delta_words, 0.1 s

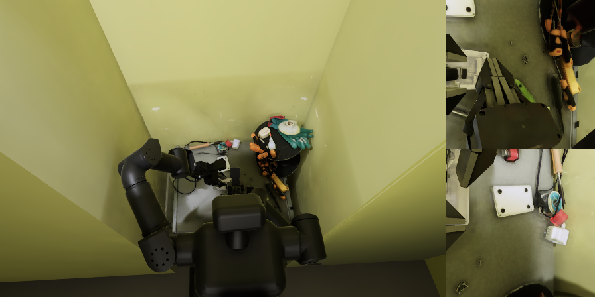R 31 1248 572, -3 69 72, 100 0 5, 2. L -24 1223 562, 62 79 4, 7 0 -100, 29. Camera 1303, -2 85 53, 100 2 0

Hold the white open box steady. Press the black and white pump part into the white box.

R right 0 tipaway 0 close 2 L close 3
